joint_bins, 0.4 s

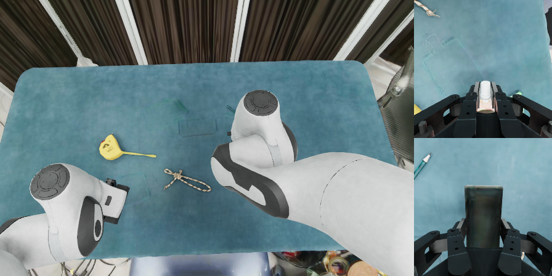R joints 17 22 3 -125 -1 146 62, 524 -58 85, -1 1 -100, -100 -6 1, 46. L joints 16 -2 -5 -162 -1 159 69, 356 322 85, -1 -1 -100, -98 21 1, 15. Camera 267 44 878, 36 0 -93, 2 -100 0

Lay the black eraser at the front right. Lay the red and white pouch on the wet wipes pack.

119 96 110 74 136 150 169 17 139 131 142 124 132 136 149 0
